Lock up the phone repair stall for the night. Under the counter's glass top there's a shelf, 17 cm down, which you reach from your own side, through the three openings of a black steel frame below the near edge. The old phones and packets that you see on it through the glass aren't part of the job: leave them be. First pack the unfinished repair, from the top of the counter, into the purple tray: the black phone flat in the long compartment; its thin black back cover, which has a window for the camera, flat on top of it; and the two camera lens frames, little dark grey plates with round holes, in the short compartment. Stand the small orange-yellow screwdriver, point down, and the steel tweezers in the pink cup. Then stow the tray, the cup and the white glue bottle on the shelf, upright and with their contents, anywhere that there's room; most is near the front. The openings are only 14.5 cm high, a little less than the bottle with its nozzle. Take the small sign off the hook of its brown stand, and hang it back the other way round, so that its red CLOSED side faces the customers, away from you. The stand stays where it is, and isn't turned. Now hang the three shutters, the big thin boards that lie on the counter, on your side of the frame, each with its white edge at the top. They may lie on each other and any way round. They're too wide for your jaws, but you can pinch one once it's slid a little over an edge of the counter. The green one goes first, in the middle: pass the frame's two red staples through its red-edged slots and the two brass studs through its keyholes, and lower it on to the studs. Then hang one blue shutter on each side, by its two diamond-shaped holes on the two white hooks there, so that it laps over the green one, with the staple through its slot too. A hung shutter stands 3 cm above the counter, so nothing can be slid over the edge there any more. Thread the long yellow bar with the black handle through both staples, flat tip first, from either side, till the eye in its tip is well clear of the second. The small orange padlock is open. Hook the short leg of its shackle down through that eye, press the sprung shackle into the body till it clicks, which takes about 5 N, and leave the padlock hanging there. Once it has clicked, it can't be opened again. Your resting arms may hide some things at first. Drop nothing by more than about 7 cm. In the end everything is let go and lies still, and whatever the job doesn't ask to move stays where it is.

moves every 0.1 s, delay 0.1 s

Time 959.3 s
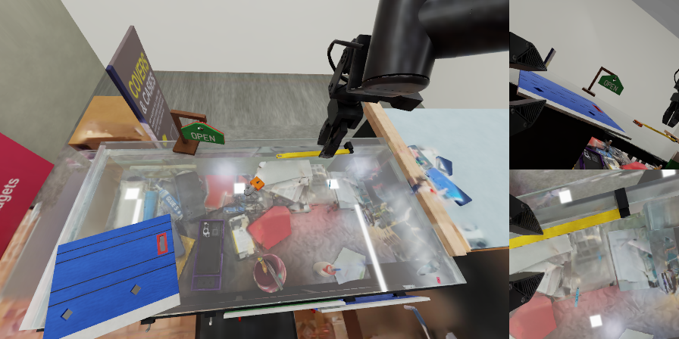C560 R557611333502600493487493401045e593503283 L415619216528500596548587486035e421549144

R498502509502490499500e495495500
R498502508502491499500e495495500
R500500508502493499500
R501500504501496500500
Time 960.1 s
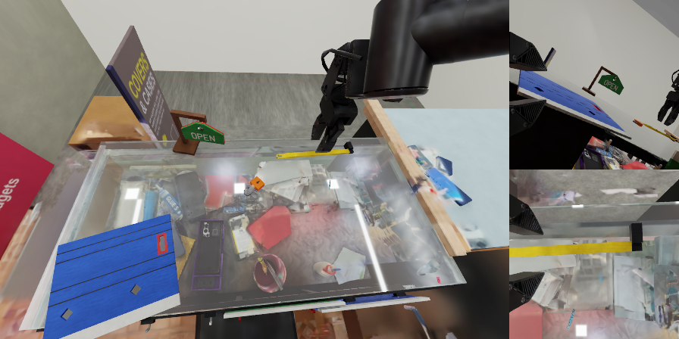C560 R555612339503600500509500400045e592502283 L415619216528500596548587486035e421550144

Le504504499
hold
hold
hold
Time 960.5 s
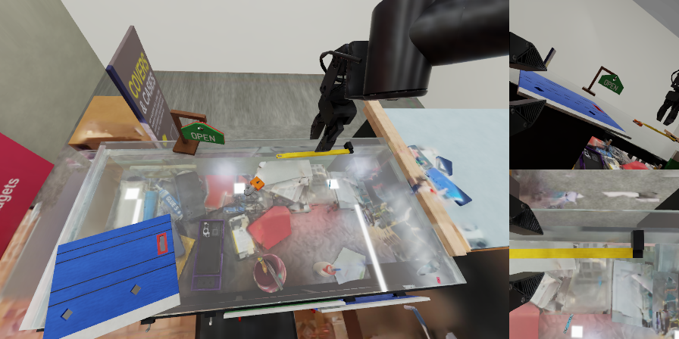C560 R555613339504600500511500401045e591502283 L415619216528500596548587486035e422550144

hold
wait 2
L500502500501500505493
L500504501503500510493
L500505502505500514494
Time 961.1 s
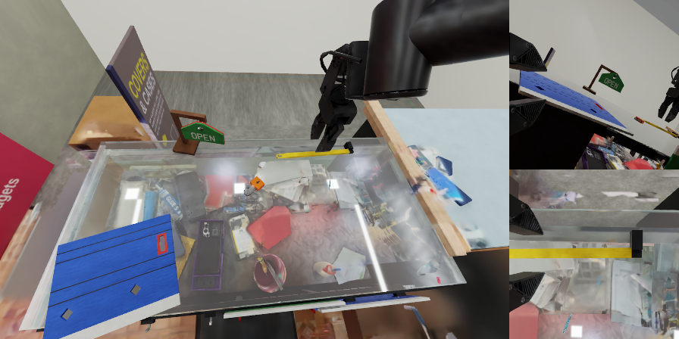C560 R555613339504600500511500401045e591501283 L415620216528501596543589487032e423551143

L501506503505500517500
L501506503506499519500
L501507503506499519500
L502506503506499517500
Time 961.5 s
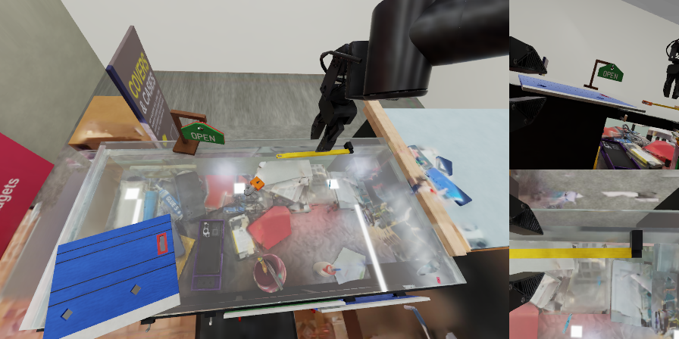C560 R555613339504600500511500401045e591501283 L416623217528501596519598493029e428551142

L502505504506500517500e507498497
L506503511503500511500e501496498
L511501515501501503500
L510499515
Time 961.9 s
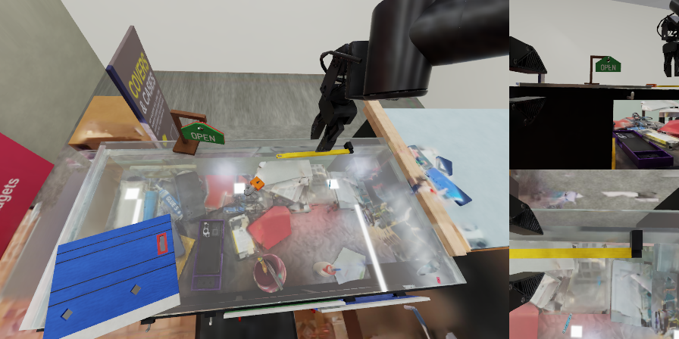C560 R555613339504600500511500401045e591501283 L417625220527502596500600498029e432552140

L506499510
L505499509e493495500
L504500509e491493500
L507500507
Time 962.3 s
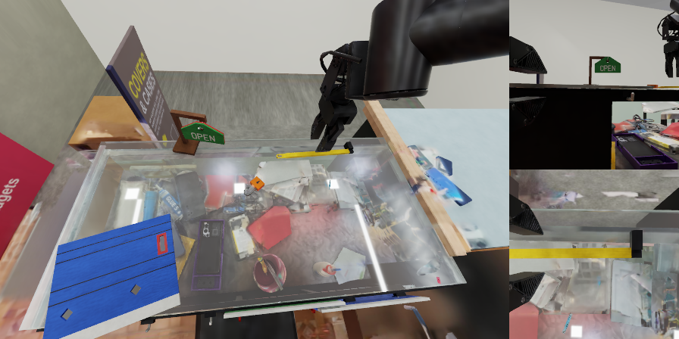C560 R555613339504600500511500401045e591501283 L419625224527500596500600500029e432552141

L505499506
L504499506
L504499506
L504499507e493495500
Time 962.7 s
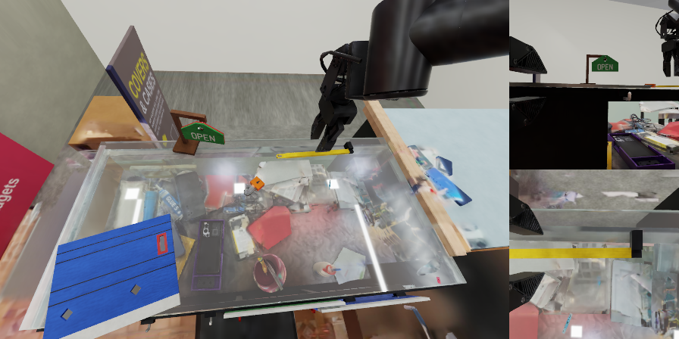C560 R555613339504600500511500401045e591501283 L421626227528501596500600499029e431551141

L503499505e491494501
L503500501499501500471
L501500500500500500471
L500499500500500500480
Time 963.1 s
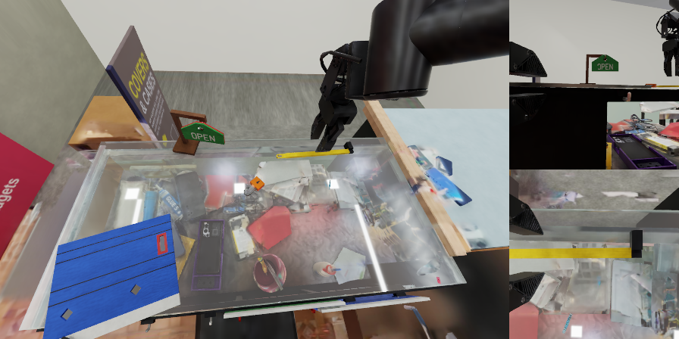C560 R555613339504600500511500401045e591501283 L422625228527501596500600499013e429550141

hold
L501500500500500500495
L500500500500500500495
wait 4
L501488498499501500495
L502475496497501500495
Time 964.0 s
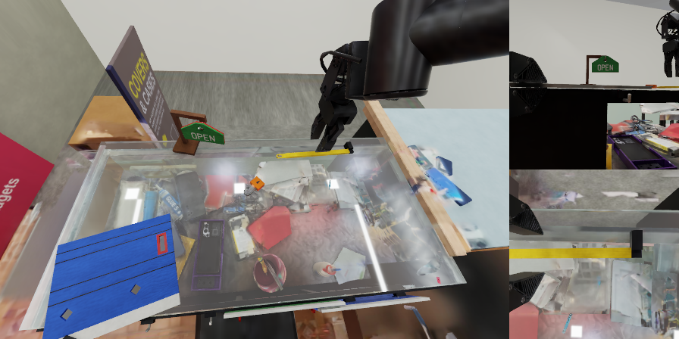C560 R555613339504600500511500401045e591501283 L422625228527501596500600499005e429548140

L506465483491504497495
L510462471486506495495e488431494
L511463464483508495495e485423501
L513463461482509495495
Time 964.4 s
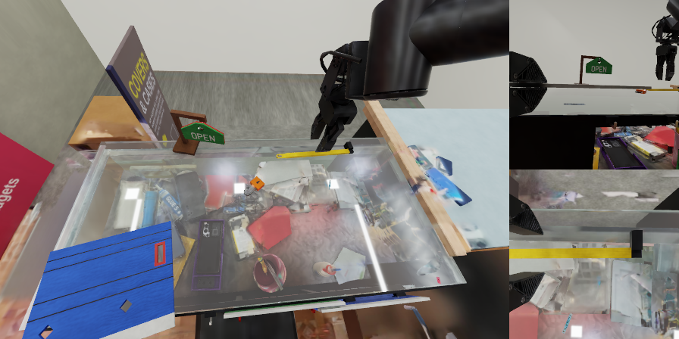C560 R555613339504600500511500401045e591501283 L424612222533512594504599486005e427529138

L511465458482509496495
L509467455482509496495
L507475458484507497495
L506483461486507498496
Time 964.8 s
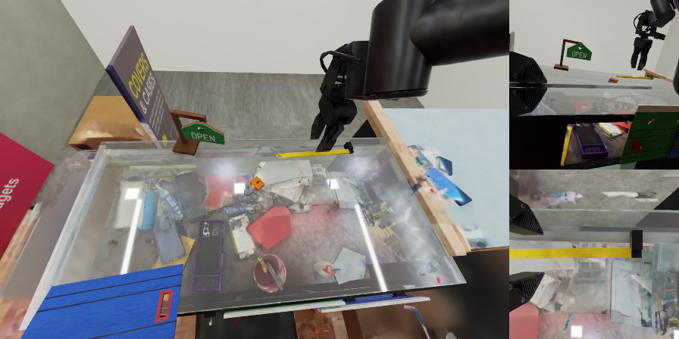C560 R555613339504600500511500401045e591501283 L428599205545531584506592462005e424504143

L505486465488506498495e495466518
L505495465486505499495e494472518
L507504464484506500495
L506504475489504500495
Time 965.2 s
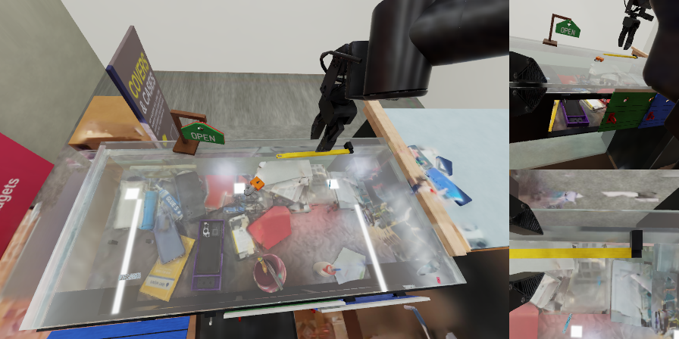C560 R555613339504600500511500401045e591501283 L430596191552546572503583445005e423492149

L508512490488502500495
L512522497483501501495
L517522510482500500496
L519521518482500499495
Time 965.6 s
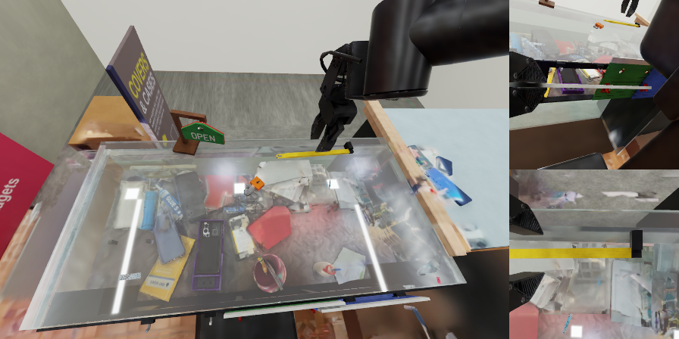C560 R555613339504600500511500401045e591501283 L434603186553562559501569427005e421488152

L521517524483500498496
L522514525484500498495
L516507517490500498495
L517506518490500497495
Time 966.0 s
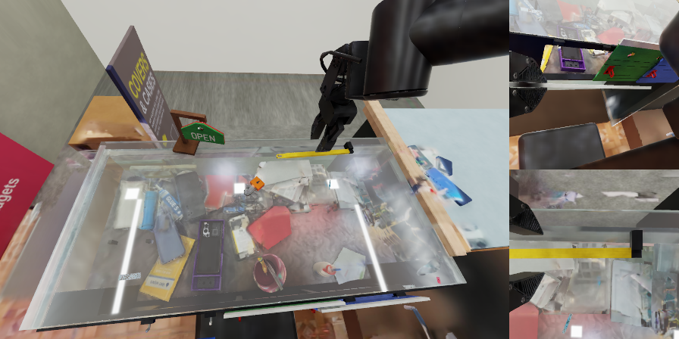C560 R555613339504600500511500401045e591501283 L441611195552573543502550413005e415485158

L518510524486499498496
L518505521490501497495
L518504520489501497495
L518507526485499498495
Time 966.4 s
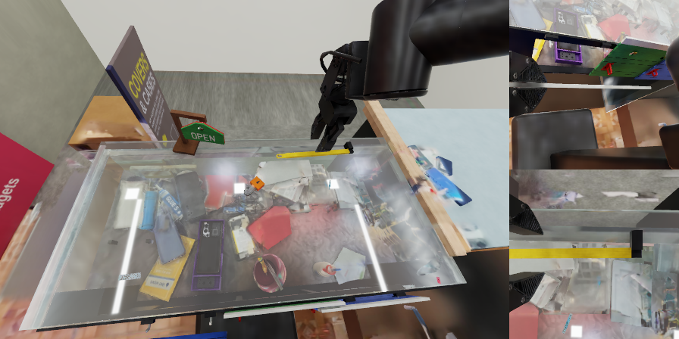C560 R555613339504600500511500401045e591501283 L446615203553579531504534406005e408485164

L520503522490500497495
L519501519492501497496
L515503519490500498495
L516501520492501497495
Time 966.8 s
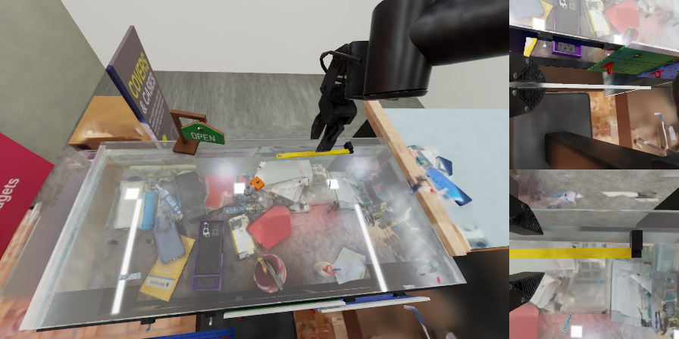C560 R555613339504600500511500401045e591501283 L451617211554582517507516402005e401488169

L514501516494501497495e487516504
L509500511497501498496e493512499
L507499511498500499495
L506500510497500499495
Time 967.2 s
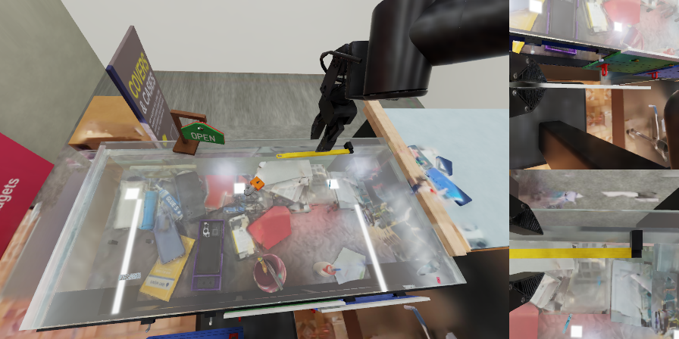C560 R555613339504600500511500401045e591501283 L454618216556582510507507400005e396493171

L508500510
L507500509498501499495
L507500507497500499495
L507499508498500499495
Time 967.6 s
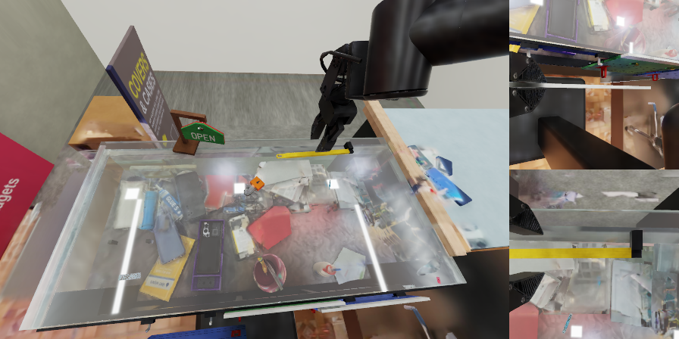C560 R555613339504600500511500401045e591501283 L456619219556582506507502400005e393496173

L507499507498500499495
L505499505
L503499503
L502499502
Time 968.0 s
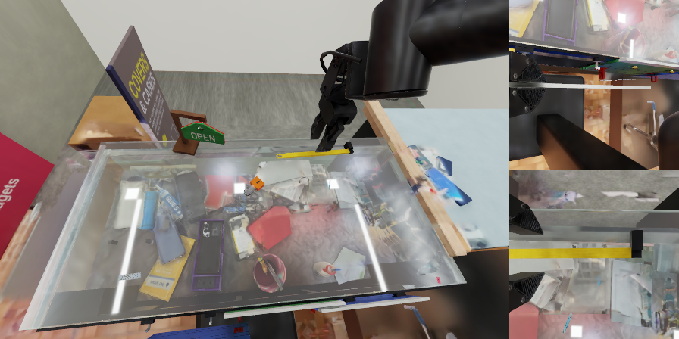C560 R555613339504600500511500401045e591501283 L457619221557582504507500400005e391499174

L502499501
L502499501
L502499501
L502499501
L502499501
L502499501
L502499501
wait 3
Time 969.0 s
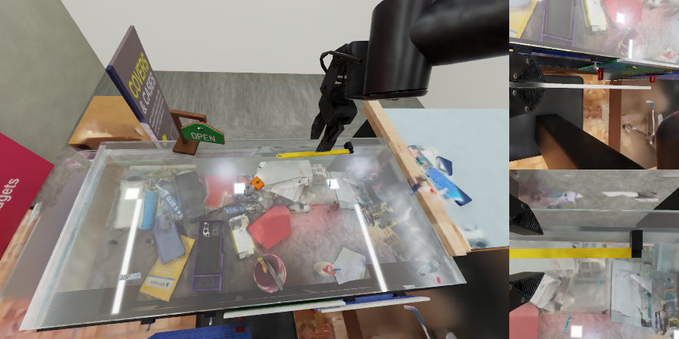C560 R555613339504600500511500401045e591502283 L458619221557582504507500400005e391499174

hold
R503508501500500500490 L499498505
R507516501500500500490 L499497510
R509523500500501500491 L499498514
R509524499 L500499515
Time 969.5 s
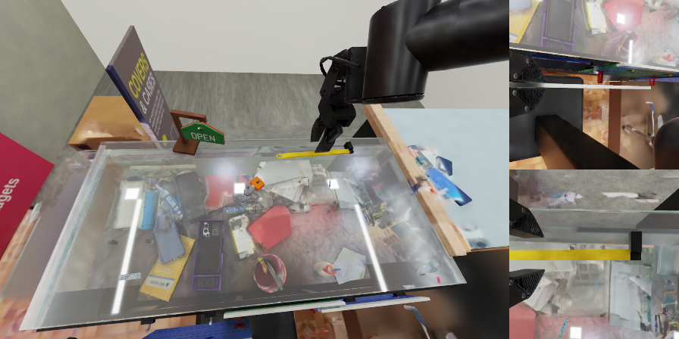C560 R556616340504600501511500401037e592503284 L458618224557582504508500400005e390500174

R505516499 L500500510
R503514499 L500500509
R501514500 L499500508
R501513499 L499500508
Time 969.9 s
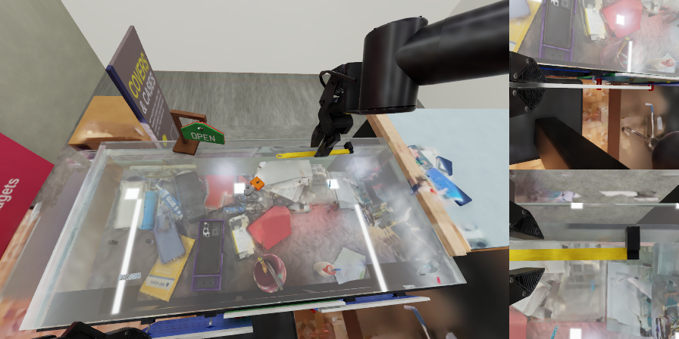C560 R558622340504600501510500401034e592507285 L458618228557582504507500400005e389503176

R500507499 L498501507
R500502500 L498501508
L499501506
R500501500500500500490 L499500503
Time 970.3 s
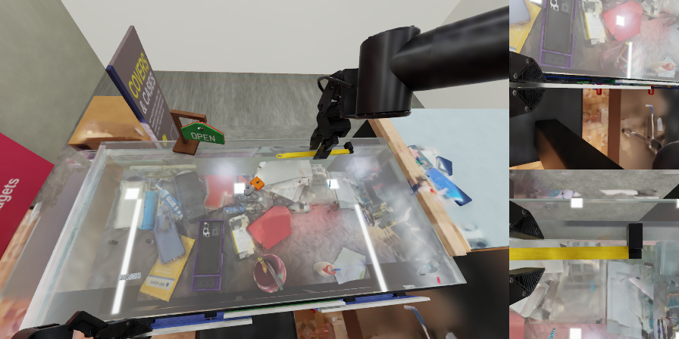C560 R558625340504600500510500401034e592509285 L457618231557582504507500400005e388504177

R500501500500500500490
R500501500500500500481
R500501499500500500482
R500501499500500500484
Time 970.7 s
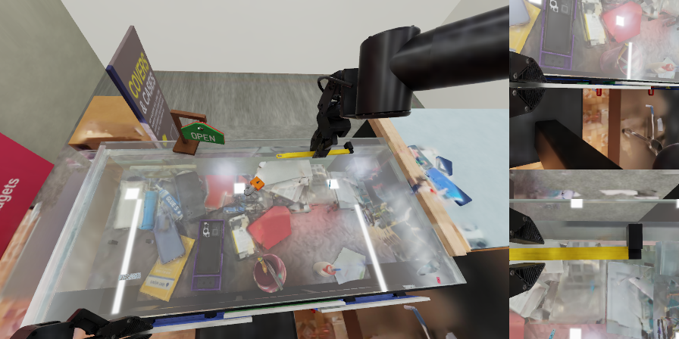C560 R558625340504600500510500401019e592509285 L457618231557582504507500400005e387505177

R500501500500500500491
R500501500500500500492
R500501499500500500493
hold
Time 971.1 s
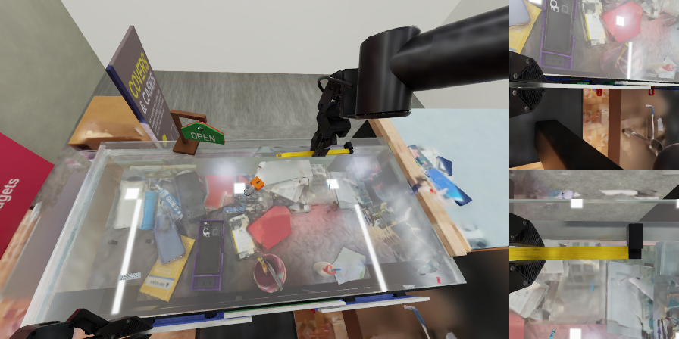C560 R558625340504600500510500401015e592509285 L457618231557582504507500400005e387505177

L500503500
L500506500
L501508499
L501508499
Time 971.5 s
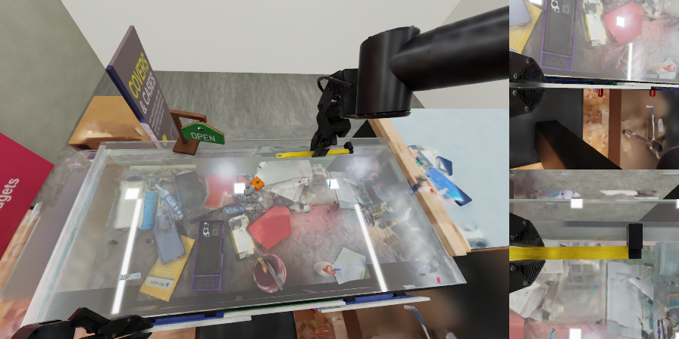C560 R558625340504600501510500401015e592509285 L457619232557582505507500400005e387506177

L501505499500501500525
L501502499500501500525
L500501499500500500522
L500501499499500500509
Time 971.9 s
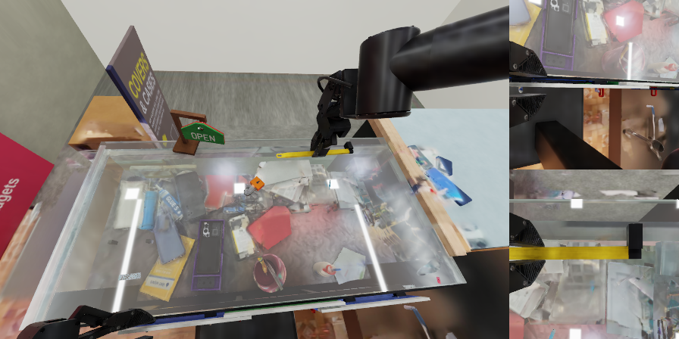C560 R558625340504600501510500401015e592509285 L457621232557582504507501400024e386507179

L500501498
L499502499
hold
hold
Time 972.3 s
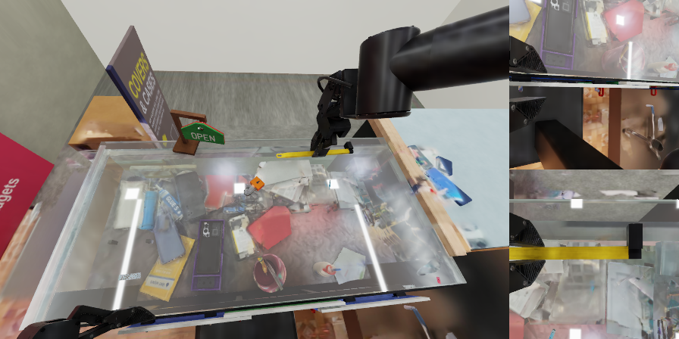C560 R558625340504600501510500401015e592508285 L457621231557582504507500400029e386506178

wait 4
R499488498500503500490 L496486500
R498475496500505499490 L493471499
R495476494500511498490 L492465504498496498521
R492487490501517498490 L493466507494492496521
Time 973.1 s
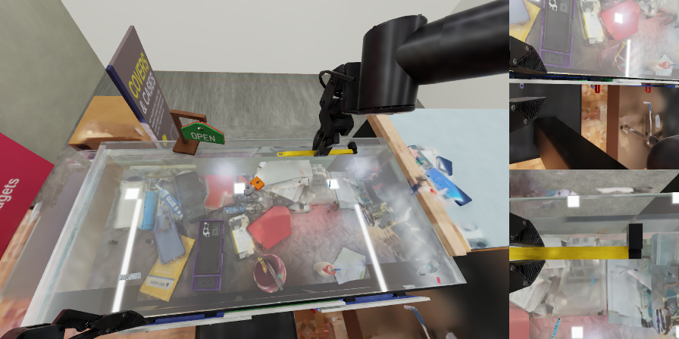C560 R558620338505600499503499400015e591506285 L456614230559581502507497400031e389503175

R489495485501518497490 L499480510492490495516
R489496484500518497490 L504493511490489494506
R489496486500518497490 L509498509489489492500
R490496487500518497490e484503506 L509499510489489492500
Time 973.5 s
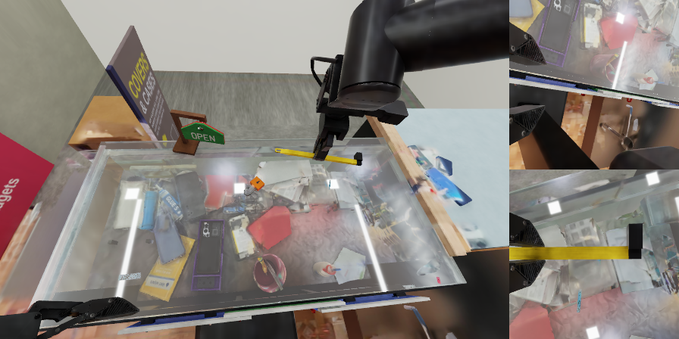C560 R556618332510600498476500403015e587506286 L457607233565576501522482404049e391501173

R489496486500519497490e483502505 L509499510489488492500
R491495488501519497490 L509498510489489492500
R491496488500519497490 L509498510488489492500
R491497486500519497490 L509499510489489492500
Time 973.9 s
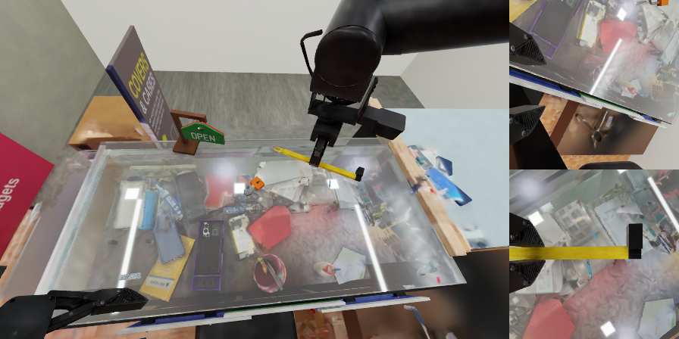C560 R552616325513599495450502413015e582508288 L461606237574567500535462414049e387506177

R491497487500519497490e483491501 L509499510489489492500
R493497488500519497490e483485499 L508499509488488492500
R499495492502519495490 L508498509488488492500e494514506
R498496490501519495490 L509499509488488492500e495514505
